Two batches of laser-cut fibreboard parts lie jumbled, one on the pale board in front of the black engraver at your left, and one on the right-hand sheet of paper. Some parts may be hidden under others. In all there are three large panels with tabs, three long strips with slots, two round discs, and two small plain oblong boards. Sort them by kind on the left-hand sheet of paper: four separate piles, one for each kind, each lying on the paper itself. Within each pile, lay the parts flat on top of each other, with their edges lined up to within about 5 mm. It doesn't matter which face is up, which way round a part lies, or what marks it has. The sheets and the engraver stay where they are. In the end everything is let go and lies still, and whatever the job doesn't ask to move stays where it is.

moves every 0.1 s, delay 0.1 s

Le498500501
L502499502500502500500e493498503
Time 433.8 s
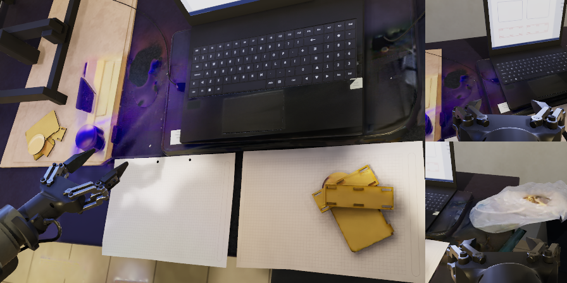C556 R538637279493559581599498510090e527570130 L374638302535558574591498458089e350592161

L504498504500504501500e485496507
L506498506500505502500e477494511
L508498507500506502500e471491515
L511498508499509502500e466488520
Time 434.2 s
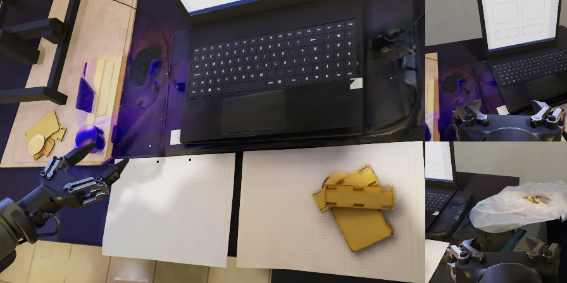C556 R538637279493559581599498510090e527570130 L376637305539558571588500452089e342590166

L513498509498510503500e461486526
L515498509498511504500e459483531
L519498509498512504500e458479536
L520500508498513504500e457475542
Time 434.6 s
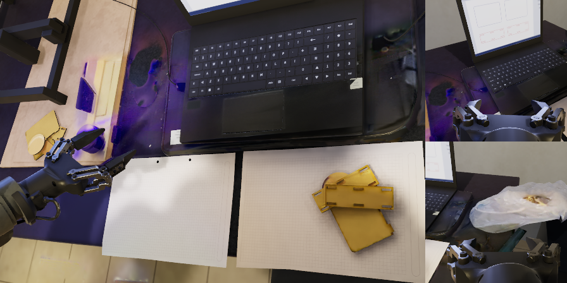C556 R538637279493559581599498510090e527570130 L383635309547561564579502439089e326583179

L522501507497514505500e458471548
L523503506496514505500e461468555
L526504504496514506500e465466560
L527506502496515507500e471463565
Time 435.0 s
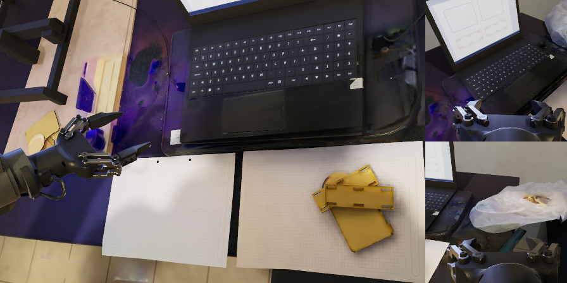C556 R538637279493559581599498510090e527570130 L392635312554567551566505425089e311571201

L528507500495516507500e478462570
L527509499494515508500e485460573
L527511496494515509500e494459575
L527512493495515509500e502459575
